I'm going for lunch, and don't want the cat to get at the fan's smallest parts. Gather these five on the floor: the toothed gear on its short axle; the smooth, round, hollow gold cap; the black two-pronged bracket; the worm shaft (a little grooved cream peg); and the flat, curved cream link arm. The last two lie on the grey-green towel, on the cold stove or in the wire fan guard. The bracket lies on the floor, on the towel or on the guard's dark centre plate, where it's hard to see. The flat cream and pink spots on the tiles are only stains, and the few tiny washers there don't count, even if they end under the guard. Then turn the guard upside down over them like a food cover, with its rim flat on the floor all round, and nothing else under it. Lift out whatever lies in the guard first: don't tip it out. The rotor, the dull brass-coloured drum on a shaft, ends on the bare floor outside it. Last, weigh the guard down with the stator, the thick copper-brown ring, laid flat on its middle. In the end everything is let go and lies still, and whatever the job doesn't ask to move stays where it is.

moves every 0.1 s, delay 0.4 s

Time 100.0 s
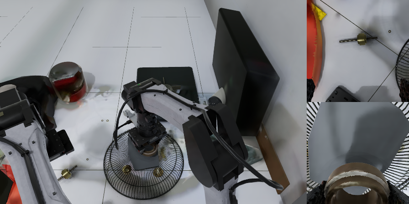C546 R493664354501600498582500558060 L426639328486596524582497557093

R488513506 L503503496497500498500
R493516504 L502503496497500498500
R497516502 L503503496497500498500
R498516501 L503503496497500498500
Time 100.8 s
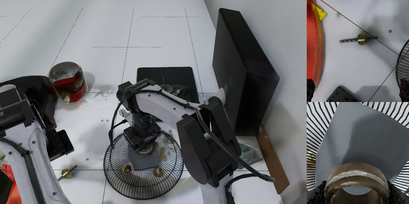C546 R488665357500600500581500558060 L426639328486596524582498557093

R503521494496500497490 L502503496497500498500
R503518494496500497490 L502503496497500498500
R504516495496500497490 L503503496497500498500
R504516495496500497490 L503503496497500498500
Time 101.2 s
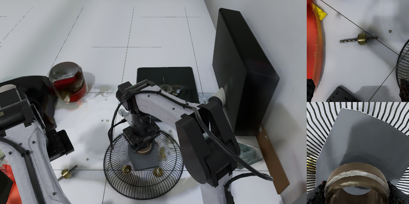C546 R487667358499600502581500558060 L426639328486596524582498557093

R504516494496500497490 L502503496497500498500
R504515494496500497490 L502503496497500498500
R504515494496500497490 L503503496497500498500
R505515494496500497490 L503503496497500498500
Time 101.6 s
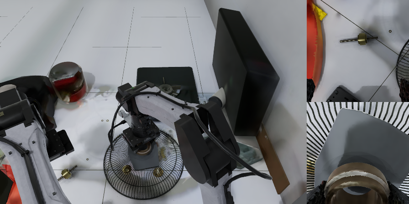C546 R487668358499600502581500558060 L426639328486596524582498557093

R504515494496500497490 L502503496497500498500
R504515494496500497490 L503503496497500498500
R505515494496500497490 L503503496497500498500
R504515494496500497490 L502503496497500498500
R504515494496500497490 L502503496497500498500
R504515494496500497490 L503503496497500498500
R505515494496500497490 L502503496497500498500
R505515494496500497490 L502503496497500498500
R504514494496500497490 L503503496497500498500
R503511495497500497490 L502503496497500498500
R503510496497500498490 L502503496497500498500
R503510496498500498490 L503503496497500498500
R503509496498500498490 L503503496497500498500
R503510496498500498490 L502503496497500498500
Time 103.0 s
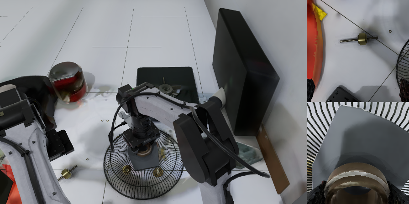C546 R487669357499600501581500558060 L426639328486596524582498557093

R504509496497500498490 L502503496497500498500
R504509495497500498490 L503503496497500498500
R504509495497500498490 L503503496497500498500
R504512496498500498490 L502503496497500498500
R504514496498500498490 L502503496497500498500
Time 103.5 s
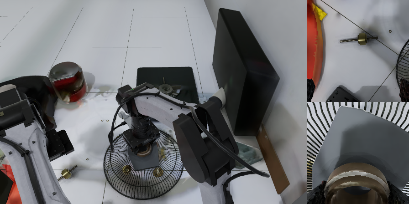C546 R487669357499600501581500558060 L426639328486596524582498557093

R504517496497500498490 L503503496497500498500
R500500500500500500490 L503503496497500498500
L503503496497500498500
L502503496497500498500
L502503496497500498500
R500501500500500500525 L502503497497500498500
R500501500500500500525 L502502497
R501486498500500500517 L502502497
R503471497 L502502497
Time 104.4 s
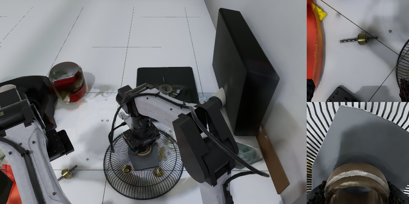C546 R487670357499600501581500558060 L426639328486596524582498557093

R505451496502500502500 L501502497
R511439491503500503500 L501502497
R527445487504500503500 L501502497
R539456486505500503500 L501502498
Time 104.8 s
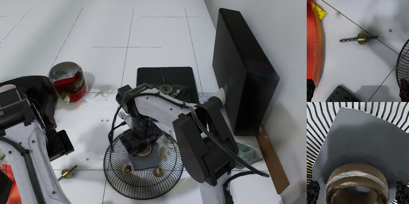C546 R487669358499600502581500558083 L426639328487596523582498557093

R543471487504500502500 L501502498
R549488488502499501500 L501501498
R549497489502498502500 L501501498
R547501491503497503500 L501501498
